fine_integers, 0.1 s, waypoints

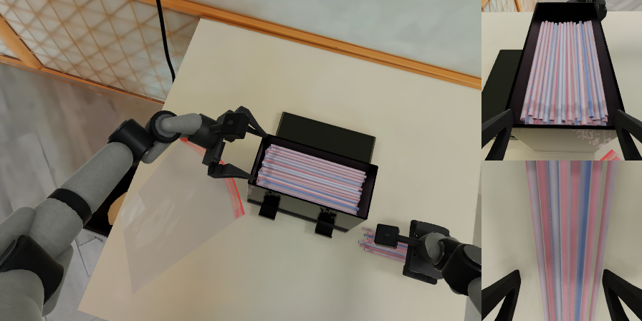R 405 -275 12, -2 0 -100, 100 -3 -2, 72. L 481 108 170, 0 -89 -46, -100 1 -2, 89. Camera 215 63 889, 32 9 -94, 27 -96 0
40533,-27465,1235,-22463,-21835,204,7206,48088,10752,16951,15322,-15718,9563,8943

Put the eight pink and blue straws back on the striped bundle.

40933,-27427,1152,-22365,-22074,-114,5772,47889,10653,16567,15480,-15696,9364,8924
